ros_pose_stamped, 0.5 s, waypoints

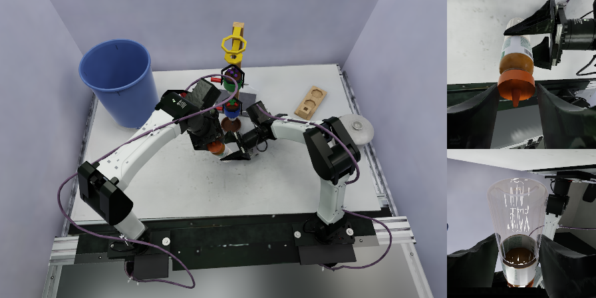R 273 24 120, -24 85 -46, -94 -33 -13, 51. L 254 46 219, 29 -26 -92, 18 -93 32, 48. Camera -158 35 957, 47 -2 -88, -5 -100 0
right_pose: {position: {x: 0.2728, y: 0.0242, z: 0.1203}, orientation: {x: -0.717, y: 0.467, z: 0.389, w: 0.342}}
right_gripper: {position: 0.0509}
left_pose: {position: {x: 0.2537, y: 0.0461, z: 0.2189}, orientation: {x: 0.974, y: 0.114, z: 0.131, w: 0.147}}
left_gripper: {position: 0.0476}

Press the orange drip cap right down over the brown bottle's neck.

right_pose: {position: {x: 0.2705, y: 0.0245, z: 0.1265}, orientation: {x: -0.712, y: 0.460, z: 0.400, w: 0.349}}
right_gripper: {position: 0.0103}
left_pose: {position: {x: 0.2538, y: 0.0457, z: 0.2193}, orientation: {x: 0.974, y: 0.114, z: 0.131, w: 0.149}}
left_gripper: {position: 0.0681}
